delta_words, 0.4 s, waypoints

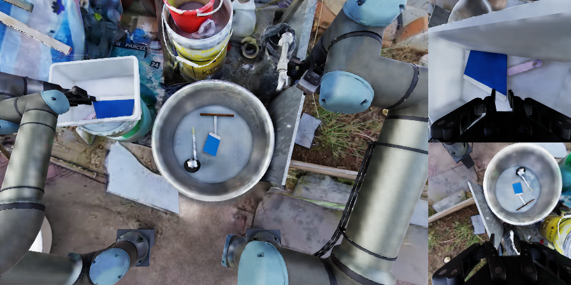R 266 561 287, 5 100 7, -82 0 57, 46. L -530 790 336, 51 85 15, -81 53 -24, 31. Camera 1202, 0 98 19, 100 0 0

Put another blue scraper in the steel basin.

R right 0 tipaway 0 close 1 L down 10 tipaway 0 open 1
